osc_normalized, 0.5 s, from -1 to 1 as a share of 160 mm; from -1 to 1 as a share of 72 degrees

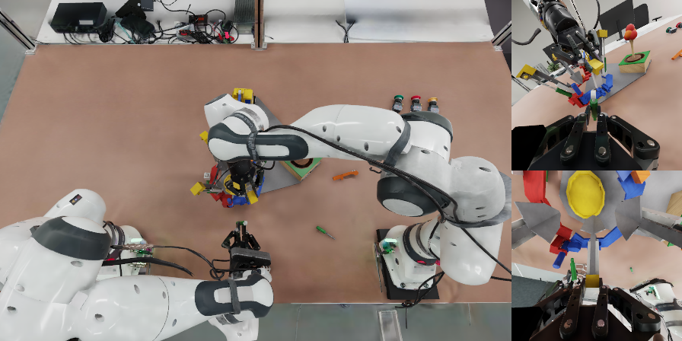R 146 38 181, -57 -26 -78, 45 -89 -3, 26. L 51 76 117, 92 5 -40, -12 -91 -39, 14. Camera -83 20 1058, 34 0 -94, 0 -100 0

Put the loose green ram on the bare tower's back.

[-0.002, 0.001, -0.008, -0.006, -0.004, -0.005, 0.11, 0.000, 0.000, 0.000, 0.000, 0.000, 0.000, 1.00]
